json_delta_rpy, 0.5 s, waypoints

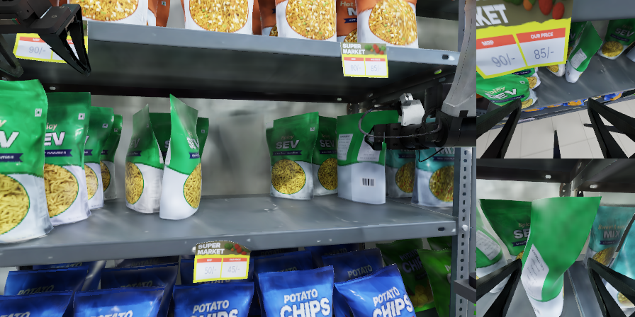R 416 -455 195, 99 -11 1, -11 -99 2, 98. L 199 278 277, 83 -15 -54, -18 -98 0, 97. Camera -150 64 156, 99 -16 -3, -16 -99 0

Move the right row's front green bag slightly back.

{"right": {"position": {"x": 13.2, "y": 48.1, "z": -14.8}, "rotation": {"roll": 1.6, "pitch": 1.0, "yaw": 7.0}, "grip": 1.00}, "left": {"position": {"x": -0.2, "y": 0.0, "z": -0.3}, "rotation": {"roll": 0.0, "pitch": 0.1, "yaw": 0.0}, "grip": 1.00}}
